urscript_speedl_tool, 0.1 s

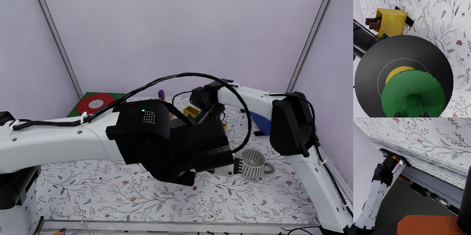R 0 494 436, -71 43 -56, 70 56 -45, 20. L 20 385 305, 22 73 64, -13 68 -72, 20. Camera 654, -1 65 76, 100 2 0

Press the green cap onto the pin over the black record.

speedl(in_tool([0.000, 0.000, 0.000, 0.00, 0.00, 0.00]), a=5) # right
rq_move(255) # right
speedl(in_tool([-0.038, 0.029, 0.081, -0.02, -0.09, 0.07]), a=5) # left
rq_move(255) # left
